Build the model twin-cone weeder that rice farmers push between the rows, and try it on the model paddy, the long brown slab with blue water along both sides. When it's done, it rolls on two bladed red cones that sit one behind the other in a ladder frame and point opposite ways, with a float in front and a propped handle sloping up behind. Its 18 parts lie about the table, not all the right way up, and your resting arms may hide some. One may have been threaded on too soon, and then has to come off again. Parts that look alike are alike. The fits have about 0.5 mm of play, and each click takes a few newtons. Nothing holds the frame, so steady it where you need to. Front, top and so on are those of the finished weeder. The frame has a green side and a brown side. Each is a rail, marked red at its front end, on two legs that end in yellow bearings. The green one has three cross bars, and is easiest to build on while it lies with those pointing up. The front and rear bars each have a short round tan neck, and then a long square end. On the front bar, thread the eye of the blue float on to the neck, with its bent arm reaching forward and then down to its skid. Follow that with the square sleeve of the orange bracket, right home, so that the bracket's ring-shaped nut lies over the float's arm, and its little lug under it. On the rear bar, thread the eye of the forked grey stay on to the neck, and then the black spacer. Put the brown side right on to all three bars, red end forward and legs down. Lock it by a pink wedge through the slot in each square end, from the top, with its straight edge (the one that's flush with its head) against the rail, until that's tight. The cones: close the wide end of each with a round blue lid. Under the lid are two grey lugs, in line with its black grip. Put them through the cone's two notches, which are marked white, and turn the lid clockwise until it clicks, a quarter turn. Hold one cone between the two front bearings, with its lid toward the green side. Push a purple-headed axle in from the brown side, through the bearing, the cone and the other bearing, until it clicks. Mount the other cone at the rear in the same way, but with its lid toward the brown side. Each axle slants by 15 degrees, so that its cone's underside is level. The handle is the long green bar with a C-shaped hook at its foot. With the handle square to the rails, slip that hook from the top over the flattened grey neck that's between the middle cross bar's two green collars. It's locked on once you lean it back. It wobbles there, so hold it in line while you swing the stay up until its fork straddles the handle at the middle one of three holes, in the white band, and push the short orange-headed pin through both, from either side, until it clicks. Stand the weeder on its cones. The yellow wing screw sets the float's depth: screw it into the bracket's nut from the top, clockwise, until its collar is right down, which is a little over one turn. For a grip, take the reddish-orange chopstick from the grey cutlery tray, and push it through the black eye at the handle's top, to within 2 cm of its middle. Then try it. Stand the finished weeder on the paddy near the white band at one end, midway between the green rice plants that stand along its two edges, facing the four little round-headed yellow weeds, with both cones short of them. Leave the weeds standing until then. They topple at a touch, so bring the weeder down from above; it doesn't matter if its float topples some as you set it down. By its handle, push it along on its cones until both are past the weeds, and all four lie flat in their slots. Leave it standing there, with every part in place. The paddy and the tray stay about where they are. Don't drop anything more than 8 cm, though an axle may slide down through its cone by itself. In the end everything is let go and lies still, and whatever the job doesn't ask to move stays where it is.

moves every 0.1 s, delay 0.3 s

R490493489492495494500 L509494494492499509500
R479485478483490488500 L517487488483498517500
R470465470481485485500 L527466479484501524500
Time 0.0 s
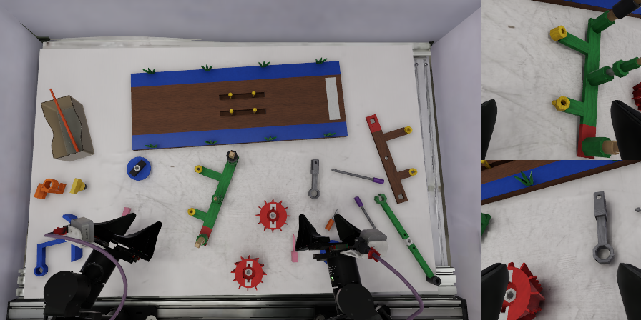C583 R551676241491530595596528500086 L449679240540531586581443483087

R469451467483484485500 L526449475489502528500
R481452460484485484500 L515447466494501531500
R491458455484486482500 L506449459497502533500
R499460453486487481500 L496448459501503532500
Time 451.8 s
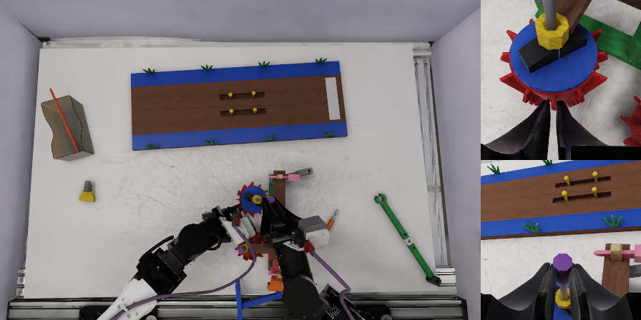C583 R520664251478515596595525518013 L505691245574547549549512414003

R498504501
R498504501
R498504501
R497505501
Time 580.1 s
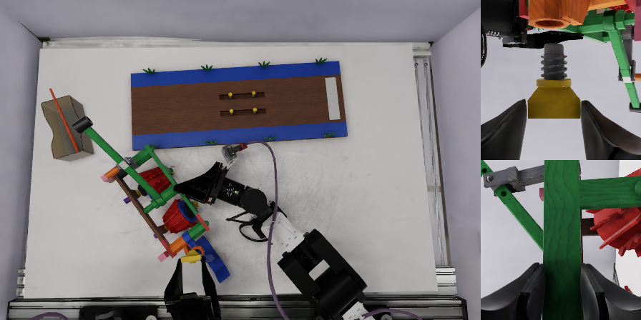C583 R465687258407493537490599493028 L478665217491573568401499487040

R500504499
R500504499
R500504499
R500504499
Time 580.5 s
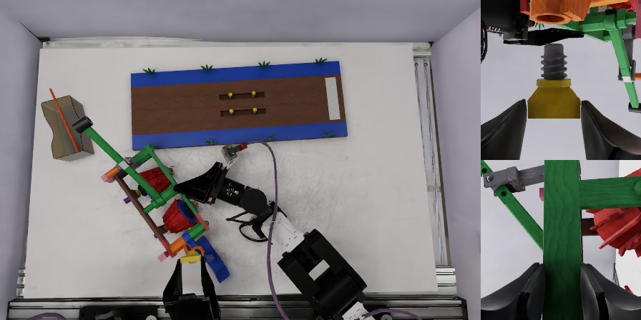C583 R465687258407493537490599493028 L478665217492573568401501487040

R500504499
R500503499
R500503499
R500503499
R500504499
R500503499
R500503499
R500503499
R500503499
R500503499
R500503499
R500503499 L501504500
R500503499 L503506500498500501490
R500503499 L504508501
R500503499 L505509501498500502490
R500503499 L505509501
R500503499 L504510500
R500503499 L503510499
R500503499 L502510499
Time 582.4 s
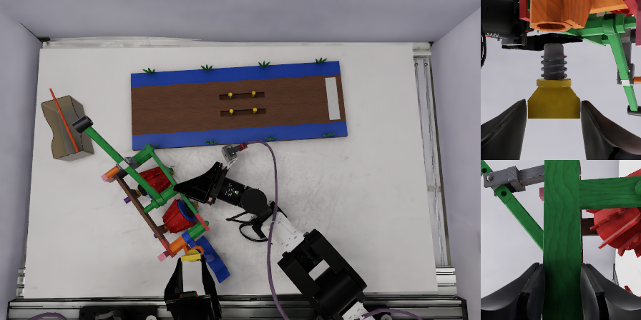C583 R465687258407493537490599494028 L478667218490573567401500486040

R500503499 L502508499
R500503500 L502505499
R500503500 L503503499
R500503500 L503501499
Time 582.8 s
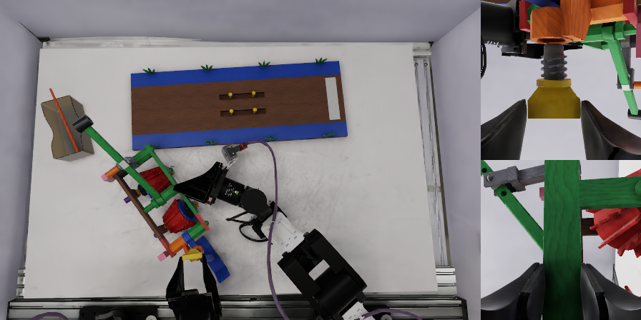C583 R465687258407493537490599494028 L478669218489573567401499486040

R500502500 L503501499
R500502500 L502501499
R500502500 L502501500
R500502499 L502501500
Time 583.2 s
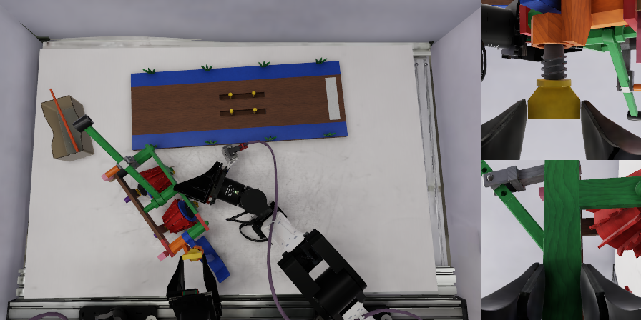C583 R465687258407493537490599494028 L478670218490574567401499486040

R500502500
R500502500
R500502500
R500502500
R500502500
R500502500
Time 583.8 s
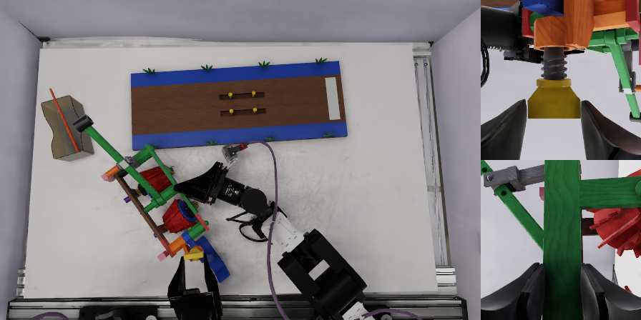C583 R465688258407493537490599494028 L479670218490574567401498487040

R500502499
R500502499
R500502500
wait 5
L501500499
L501501498501500498490
L501503498
L501505498
L499507498
L499507498
L500507498
L500508498
L500500500500500500490
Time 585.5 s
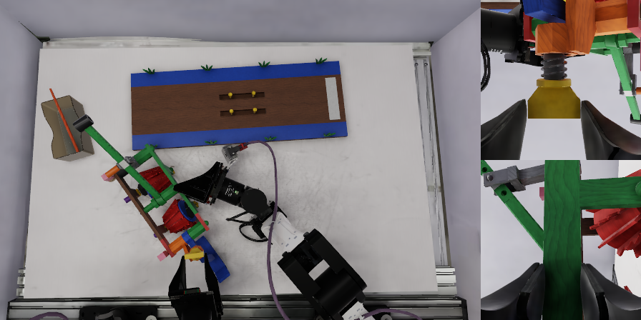C583 R465688258408493538490599494028 L479672218490574567401499487040

hold
hold
hold
L500499498
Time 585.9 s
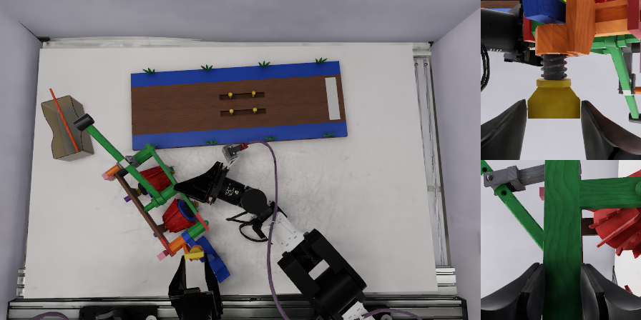C583 R465688258408493538490599494028 L479672218490573568401499487040

L500499497
L500499497
L499499497
L499499498
L500499498
L500499498
L500499498
L500499498
L500499498
L500497498
L500495498
L500495498
L500495499
L500495500
L500495501
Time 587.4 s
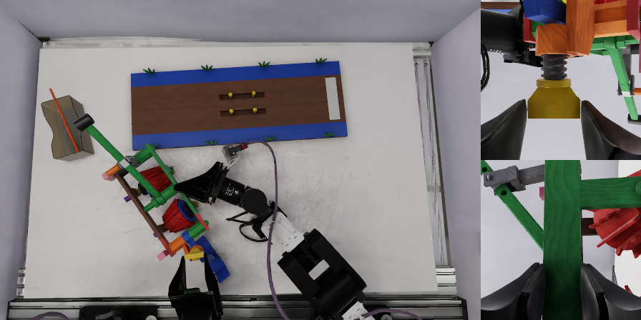C583 R465688258408493538490599494028 L479672217490574566401499486040

L500495501
L500495501
L500495501
L501496501
L500496501
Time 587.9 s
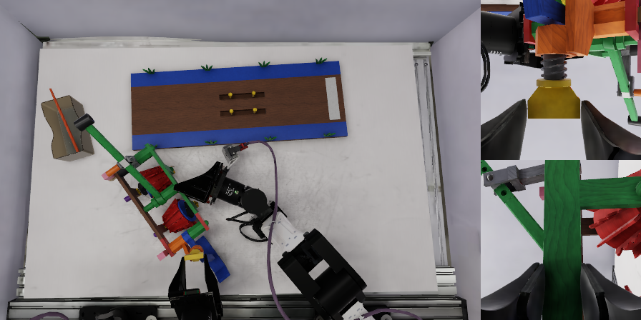C583 R465688258408493538490599494028 L479671217490575566401499486040

L500497501
L500497502
L499497502
R500500500 L498498503
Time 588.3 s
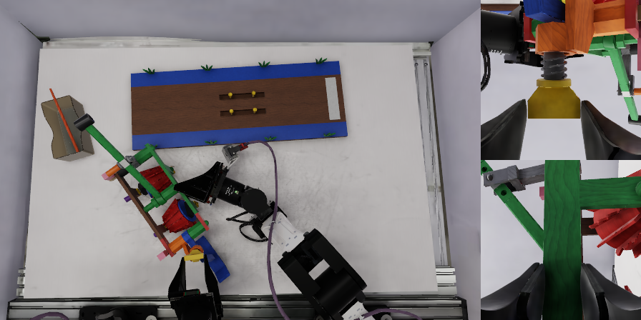C583 R465688258408493538490599494028 L479671217490575566401499487040

L499500503
L499503503
L499507502
L499510502
L498512502
L498514502
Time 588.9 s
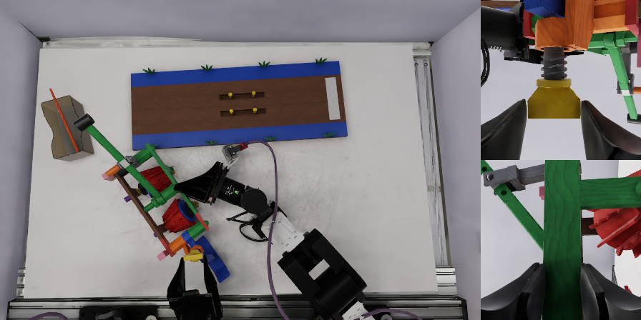C583 R465688258408493538490599494028 L479670217491574566401500487040

L497516502
L497516502
L497514502
L497513502
L498511501
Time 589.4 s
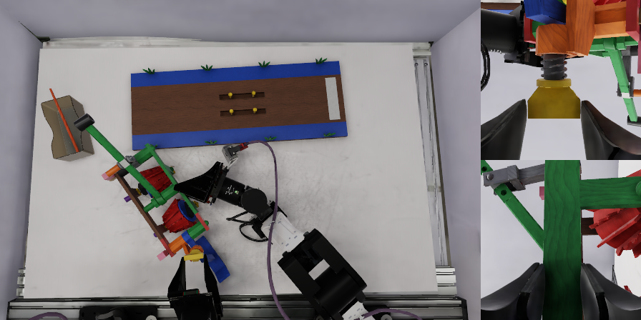C583 R465688258408493538490599494028 L478672217491574567401500487040

L498510501
L498510501
L498510501
L498509501
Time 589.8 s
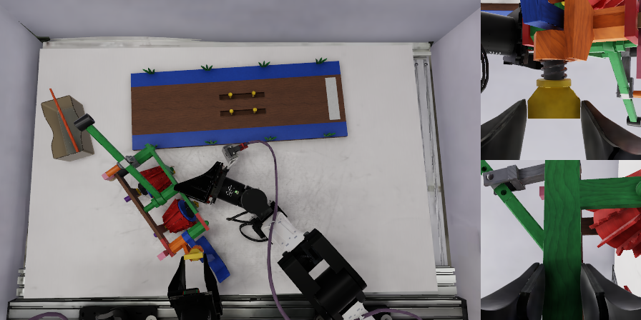C583 R465688258408493537490599494028 L478673217491574567401500487040

L498506501
L500500500500500500490
hold
R500499500
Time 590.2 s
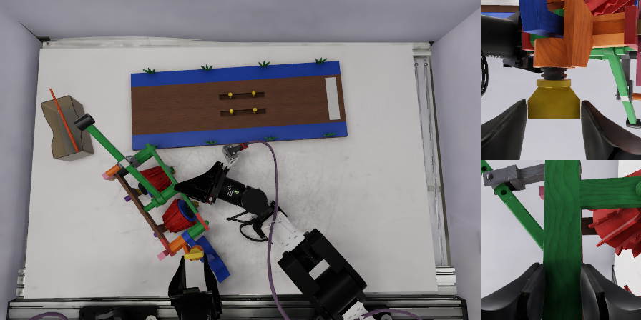C583 R465688258408493538490599494028 L478674217491573567401500487040

R500499501
R500499501
hold
L500500500500500500514
L500499500500500500508
L498496500500500501522
L497493500500500502513
L495488500498498502513
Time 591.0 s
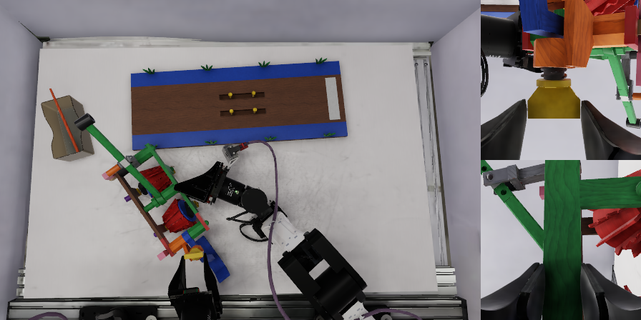C583 R465688258408493538490599494028 L478674217491573568401501487044

L494482499497497502500
L495484497489490500500
L494490494482483498500
L494498494476477497500
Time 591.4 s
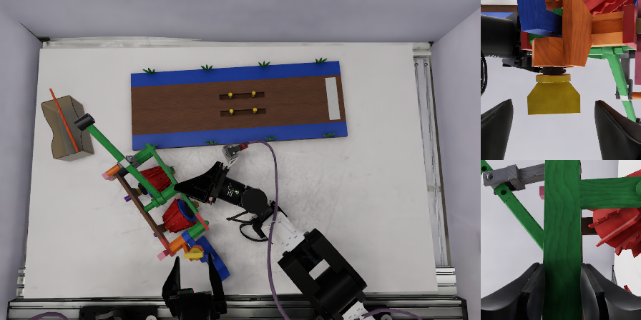C583 R465688258408493538490599494028 L478672217491573568401500487063

L493504493473475497500
L493506492472474495500
L494505491471474493500
L495504490472474491500
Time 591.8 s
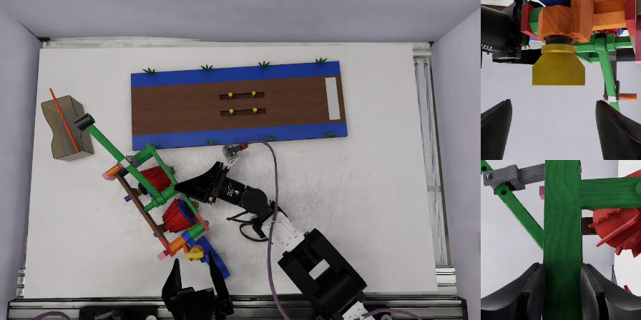C583 R465688258408493538490599494028 L479668218485583554405502470063

L497503489472474489500
L499503489473474488500
L502502489474474486500
L501501491477474486500
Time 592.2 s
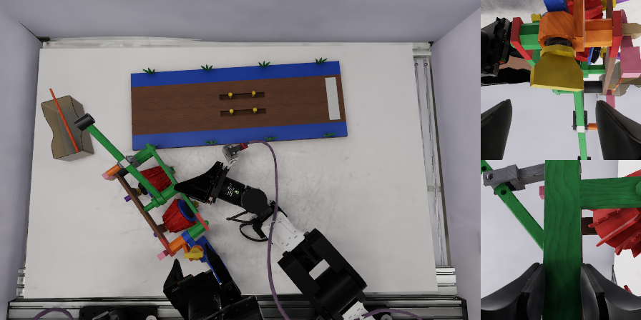C583 R465688258408493537490599494028 L479669219483593533414503450063

L500500493479473485500
L499499492484462488500
L500499491488450490500
L503500489491442493500
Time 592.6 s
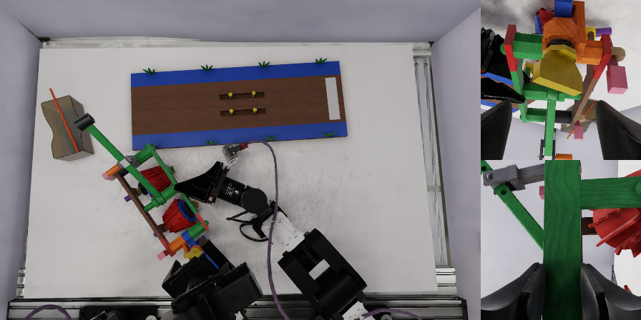C583 R465688258408493537491599494028 L478668220492599511431503427063

L504501488493439495500
L504499489494438496500
L504498491495437496500
L505498492495437496500
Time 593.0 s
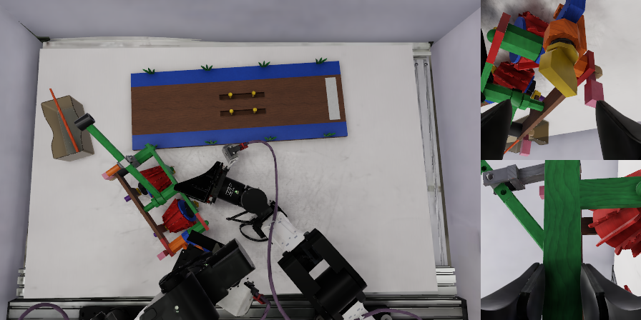C583 R465688258408493537491599494028 L478669220497600504471503404063

L505498492496437497500
L506498492496438497500
L507498493496438497500
L506497494496437496500
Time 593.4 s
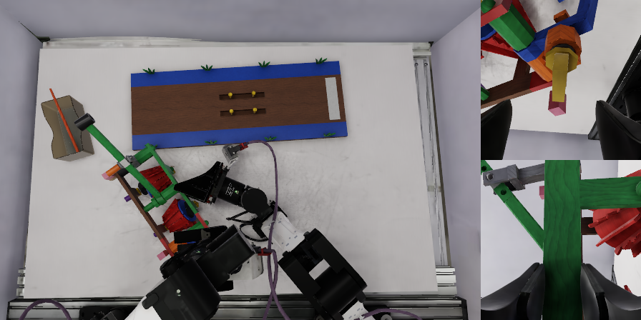C583 R465688258408493537491599494028 L478669220498600502527503404063

L506497496497437496500
L507497496497437496500
L507497496497438496500
L506497496497440496500
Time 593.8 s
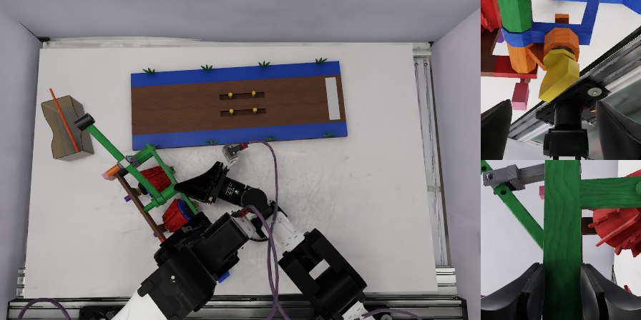C583 R465688258408493537491599494028 L478669220498600501575502433063

L504497497497442497500
L501497496497453497500
L500495495498464497500
L500494494498478496500
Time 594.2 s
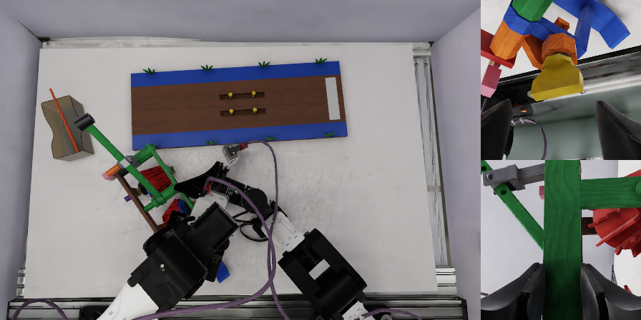C583 R465688258408493537491599494028 L479669221498600500598502482063

L501494494499487496500
L501495495499492497500
L501495496498495497500
L501496496498496497500
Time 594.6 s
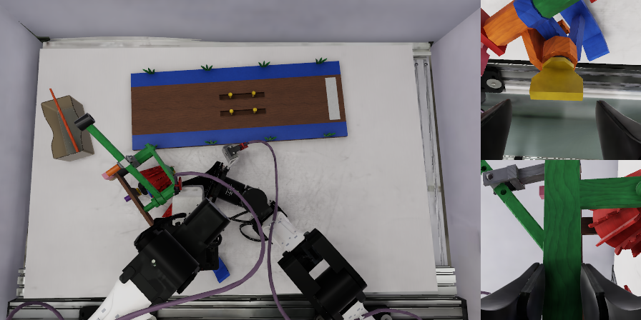C583 R465688258407493537491599494028 L478669221498600500600502509063

L501495496498497497500
L500496496499498497500
L500496497
L499498497
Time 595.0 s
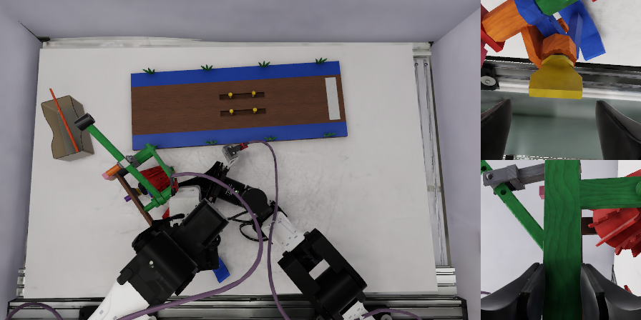C583 R465688258407493537491599494028 L479669220499600500599501512063

hold
hold
hold
hold
